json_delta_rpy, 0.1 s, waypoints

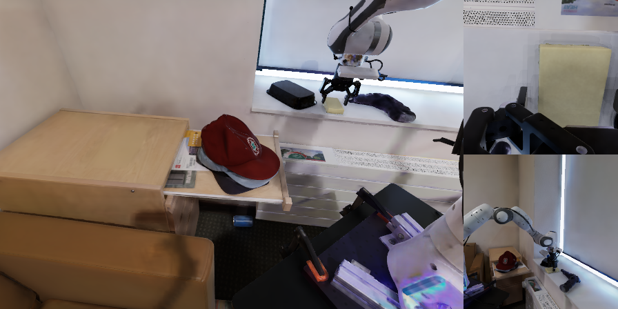R 551 -456 71, -1 1 -100, 64 77 0, 90. Camera 65 408 489, 63 -45 -63, -54 -84 6

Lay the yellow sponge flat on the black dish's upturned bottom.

{"arm": {"position": {"x": 5.9, "y": -4.5, "z": -5.6}, "rotation": {"roll": -0.8, "pitch": -0.1, "yaw": 0.1}}}
